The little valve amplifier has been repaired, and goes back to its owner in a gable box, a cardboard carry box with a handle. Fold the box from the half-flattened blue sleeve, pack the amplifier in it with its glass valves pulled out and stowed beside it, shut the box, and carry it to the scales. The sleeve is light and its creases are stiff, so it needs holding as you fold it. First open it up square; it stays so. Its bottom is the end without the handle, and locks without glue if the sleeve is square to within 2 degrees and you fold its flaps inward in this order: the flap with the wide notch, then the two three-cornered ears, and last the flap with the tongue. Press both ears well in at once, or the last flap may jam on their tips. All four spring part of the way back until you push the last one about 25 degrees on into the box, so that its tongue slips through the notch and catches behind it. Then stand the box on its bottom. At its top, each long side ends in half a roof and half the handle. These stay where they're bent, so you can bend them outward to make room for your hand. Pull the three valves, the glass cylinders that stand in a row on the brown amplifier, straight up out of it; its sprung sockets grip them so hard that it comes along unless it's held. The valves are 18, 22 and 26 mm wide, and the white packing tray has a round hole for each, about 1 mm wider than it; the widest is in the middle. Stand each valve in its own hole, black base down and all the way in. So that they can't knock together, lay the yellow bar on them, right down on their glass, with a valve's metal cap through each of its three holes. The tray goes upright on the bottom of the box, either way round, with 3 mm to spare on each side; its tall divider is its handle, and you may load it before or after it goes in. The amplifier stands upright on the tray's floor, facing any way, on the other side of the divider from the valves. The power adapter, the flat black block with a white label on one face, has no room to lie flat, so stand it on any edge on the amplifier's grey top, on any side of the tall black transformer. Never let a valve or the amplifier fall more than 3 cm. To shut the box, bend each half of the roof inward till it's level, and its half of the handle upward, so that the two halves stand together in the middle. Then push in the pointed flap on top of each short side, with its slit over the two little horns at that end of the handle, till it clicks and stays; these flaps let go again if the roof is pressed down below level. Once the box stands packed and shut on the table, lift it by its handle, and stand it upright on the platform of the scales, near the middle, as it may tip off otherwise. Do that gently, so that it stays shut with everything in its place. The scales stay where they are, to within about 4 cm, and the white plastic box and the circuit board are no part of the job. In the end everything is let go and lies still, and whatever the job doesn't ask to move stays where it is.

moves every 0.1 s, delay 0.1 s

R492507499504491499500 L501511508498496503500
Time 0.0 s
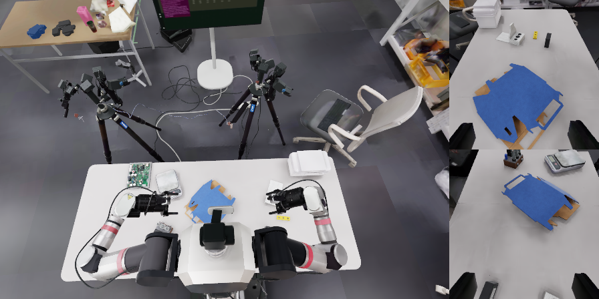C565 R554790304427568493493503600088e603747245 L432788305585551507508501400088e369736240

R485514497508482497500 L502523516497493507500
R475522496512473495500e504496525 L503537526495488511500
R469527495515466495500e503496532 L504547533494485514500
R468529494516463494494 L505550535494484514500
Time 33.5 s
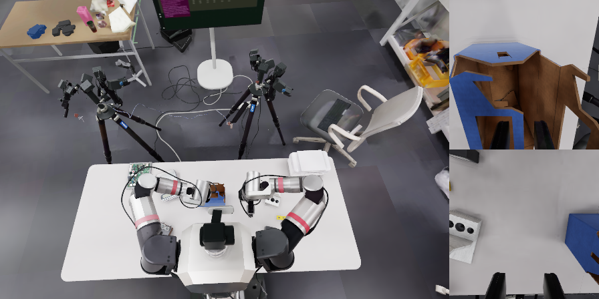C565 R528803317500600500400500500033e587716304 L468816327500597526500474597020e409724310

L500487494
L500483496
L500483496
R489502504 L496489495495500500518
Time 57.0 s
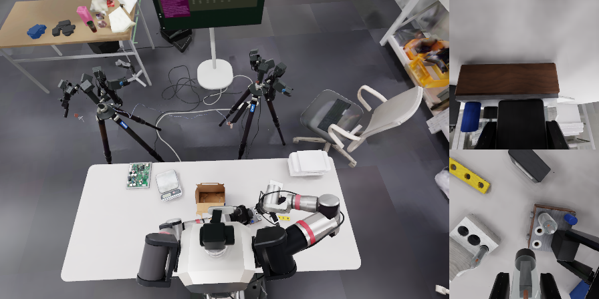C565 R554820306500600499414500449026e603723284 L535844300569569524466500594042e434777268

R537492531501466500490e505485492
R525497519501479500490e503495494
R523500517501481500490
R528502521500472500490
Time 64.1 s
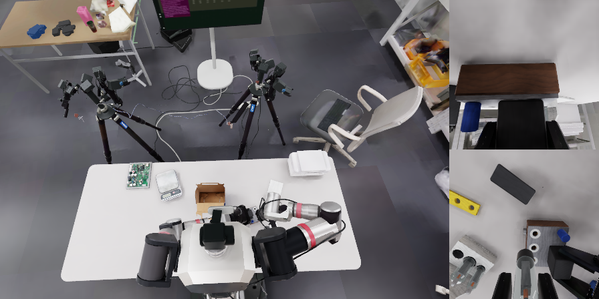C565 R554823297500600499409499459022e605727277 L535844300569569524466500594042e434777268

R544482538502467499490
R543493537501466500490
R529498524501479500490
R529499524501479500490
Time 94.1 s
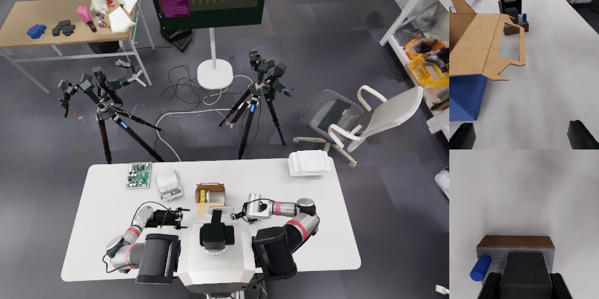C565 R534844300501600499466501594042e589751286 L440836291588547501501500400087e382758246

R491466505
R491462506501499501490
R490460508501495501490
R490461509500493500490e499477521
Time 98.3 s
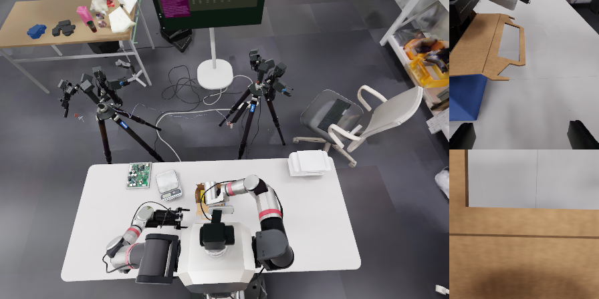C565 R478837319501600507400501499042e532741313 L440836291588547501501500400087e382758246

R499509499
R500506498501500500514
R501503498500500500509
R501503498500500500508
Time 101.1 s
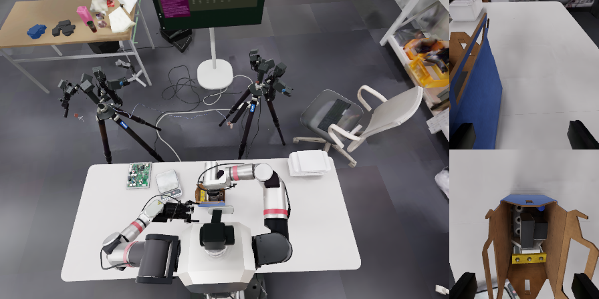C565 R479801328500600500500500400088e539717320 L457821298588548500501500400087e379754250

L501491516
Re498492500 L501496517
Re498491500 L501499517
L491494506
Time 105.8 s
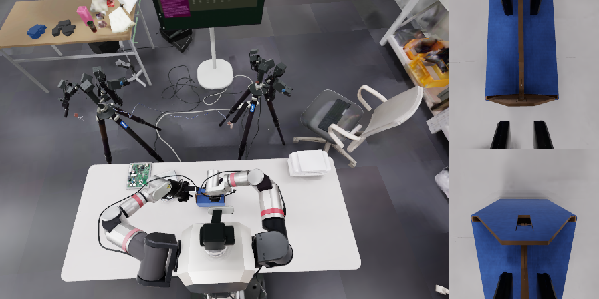C565 R480822325500600499500499400020e536728317 L444820326550586501501500400019e378740276

R516470501e525487503
R525483500
R539494499
R547498498
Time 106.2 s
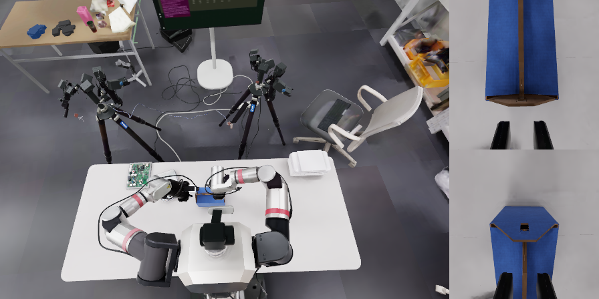C565 R488812326500600500500500400020e546723319 L444820326550586501501500400019e378740276

R537505498 L503500500
R521509499 L507501500500501500500
R506516499 L506500501
R499521500 L502499501
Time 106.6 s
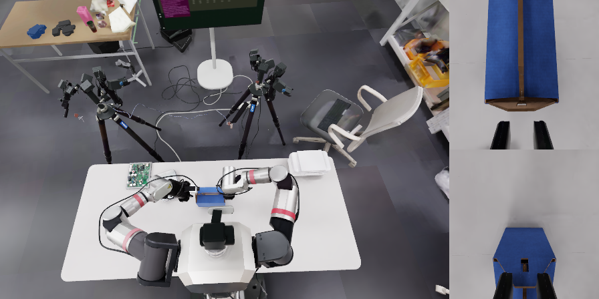C565 R500814326500600500500500400020e557722318 L445820325550586500501500400019e379741277

R496514499e496514498
R499504499e500508498
hold
hold
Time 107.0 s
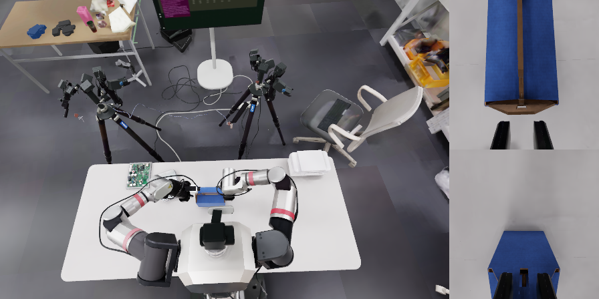C565 R500819326500600500500500400020e556726317 L446820326550586500500500400019e379741277

hold
R494500501 L505501500
R489500502 L511501500
R486500502 L515501499
R486500502 L515501498
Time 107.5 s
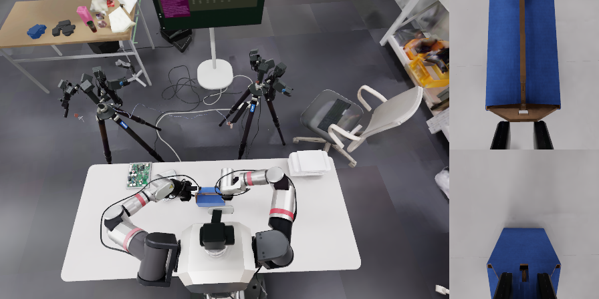C565 R497819326500600499500499400020e554727318 L448820326550587500501500400019e380742278

R487502502 L514503498
R488503502 L513504498
R490503501 L510504499
R492503501 L508504500
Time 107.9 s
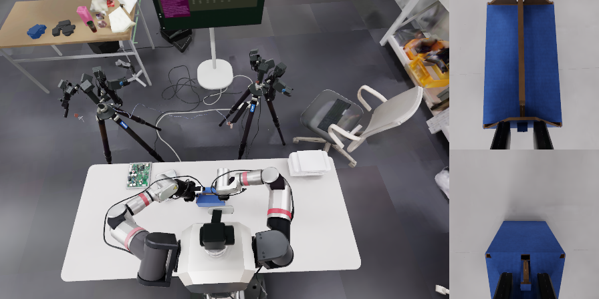C565 R492820326500600500500500400020e549728318 L453821326550587500500500400019e382744279

R495501501 L505503500
L503501500
R506493499 L495495500
R513486498 L489489500
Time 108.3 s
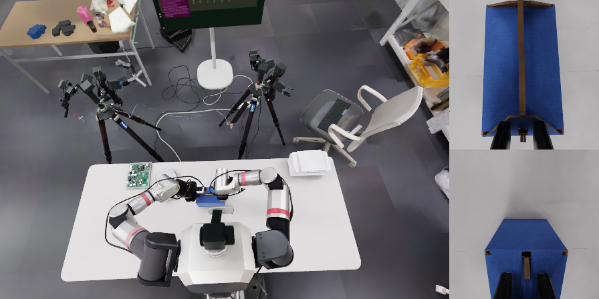C565 R491821326500600500500500400020e549728318 L454822326550587500500500400019e383744280

R519480500501500500520 L488481500500500504504
R520478500501500500520 L490476500500500508500
R520479501500500500531 L494474502501501509508
R518481501500500500522 L496476501501501510507
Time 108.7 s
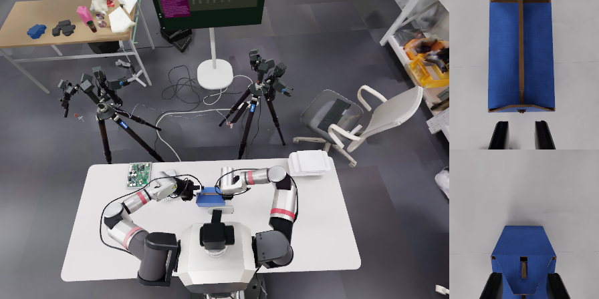C565 R499813326500600500500500400043e556723318 L449814326543590500501499400023e380739280

R510489501501500500512 L500486500501501505500
R502496501e505502498 L501496500
Re502504499
hold
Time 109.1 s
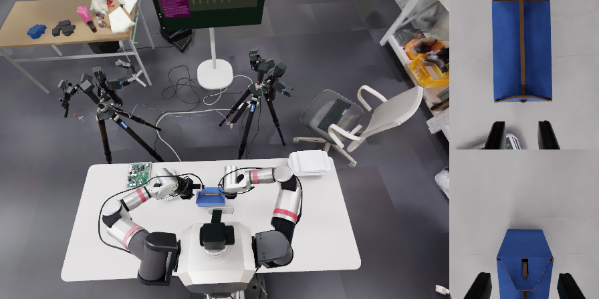C565 R502810326500600500500500400060e561720317 L448809326537593500500500400028e380736283

hold
hold
R513499497 L514502499500500505500
R525497494 L527504498500500511500
R543497489 L541504497501501514500
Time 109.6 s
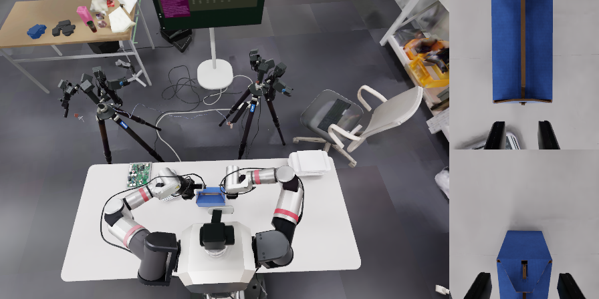C565 R506809325500600501500501400060e565720316 L451810326532595500501499400028e384737286

R553495486 L544506498502501516500
R558495484 L546506498501502516500
R557495484 L544506498501501517500e566497536
R545496487e536492470 L531509500501501512500e550491526
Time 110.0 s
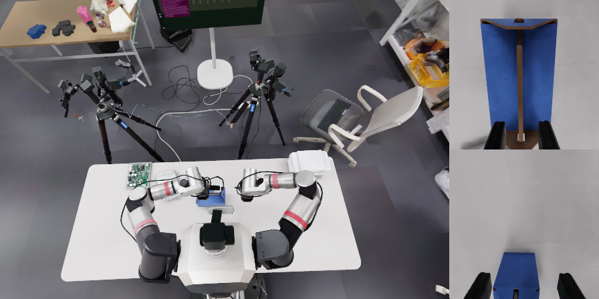C565 R527807321500600501500501400060e582714308 L469813325509600499501499400028e403743299

R533497491e525496476 L517513501501502507500
R515499496 L506517501500500504500
R504500499 L503517500e509495504
L500510501501500500472e503492504
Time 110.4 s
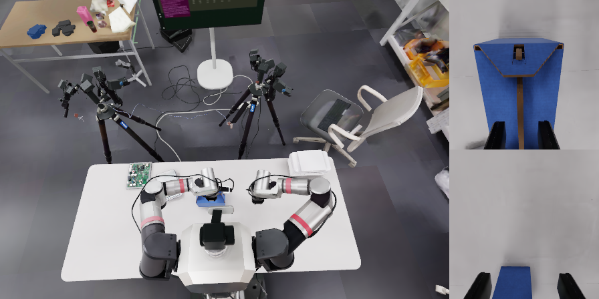C565 R539806319500600500500500400060e592712300 L476819325500600499500499400028e417742306

L499502501501500500472
L499500501500500500485
hold
hold
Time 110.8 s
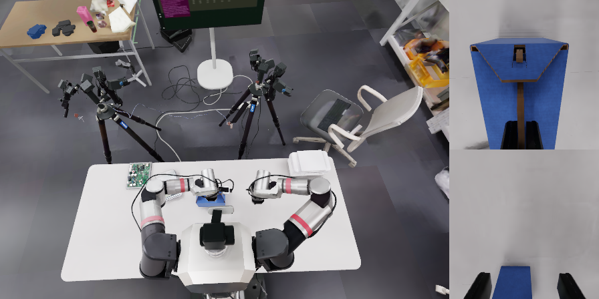C565 R539806319500600500500500400060e592712300 L476820325500600500500500400005e417740307

hold
L500494500
L500488500
L500482500
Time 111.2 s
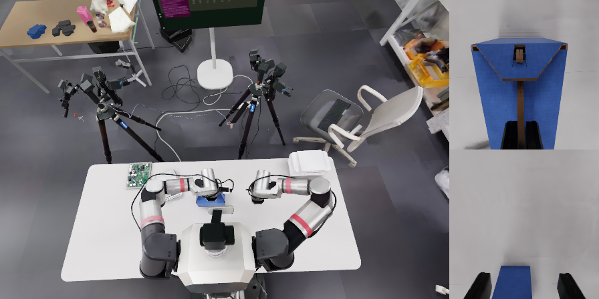C565 R539806319500600500500500400060e592712300 L476819325500600500500500400005e417739307

L500479501e500474510
L501470503e499465512
L498465505
L488468508501498500496
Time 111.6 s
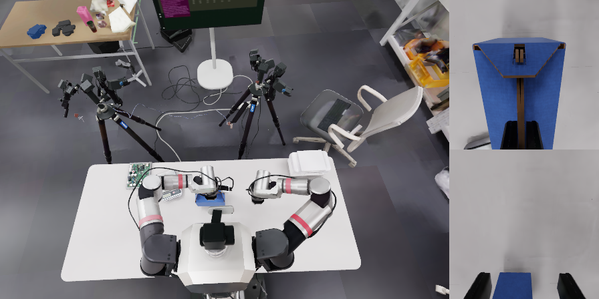C565 R539806319500600500500500400060e592712300 L475810325500600499500499400005e415730310

L481471511501497500496
L469482516501496500496e477471498
L463491518501495499496e474473495
L456496521501494501496
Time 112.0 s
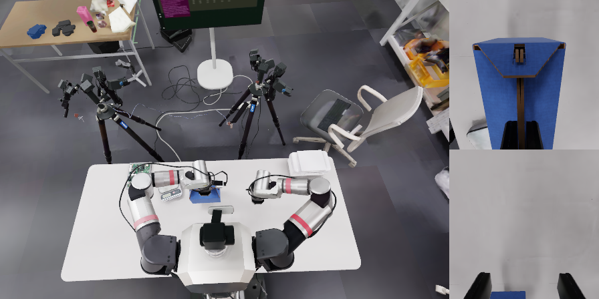C565 R539806319500600500500500400060e592712300 L465801330500600500505500400005e407721309

L458498519500494501496
L459499519500494500496
L458499520500494500496
L459498521500493500496
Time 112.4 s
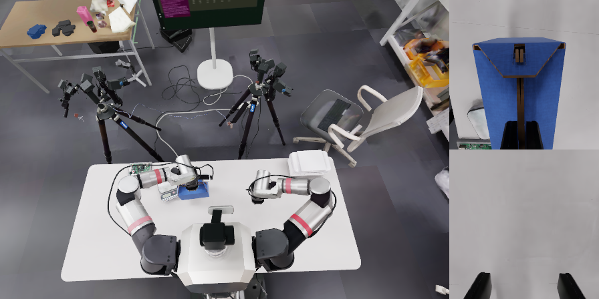C565 R539806319500600500500500400060e592712300 L447800337499600499513499401005e397717304

L459498521501493499496
L459498521501493499496
L458499520500493500496
L458499520500494500496
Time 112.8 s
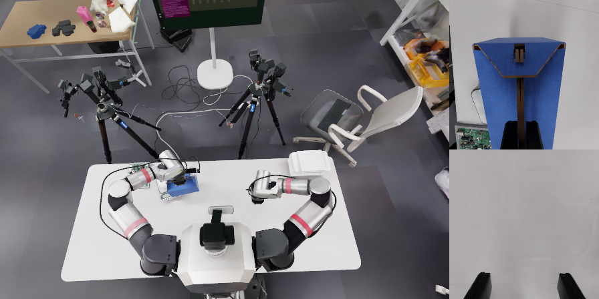C565 R539806319500600500500500400060e592712300 L429800344500600499522499402005e390715299

L458498520501494500496
L459499520501494500496
L461501520501494500496
L468502517501495500496
